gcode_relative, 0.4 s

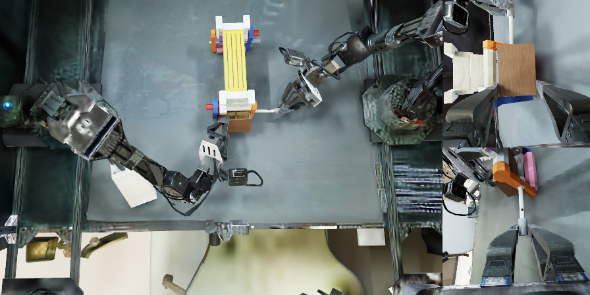R 0 -133 51, -49 73 -47, 71 2 -70, 13. L -54 20 61, 82 -46 -34, -38 -1 -92, 57. Camera -291 28 1039, 18 1 -98, -1 -100 -1

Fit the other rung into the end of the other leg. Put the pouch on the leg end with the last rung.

T1 G91 G1 X-1.2 Y7.6 Z-0.1 A0.0 B0.0 C0.0 S0.0
T2 G91 G1 X0.0 Y0.0 Z0.0 A0.0 B0.0 C0.0 S16.0
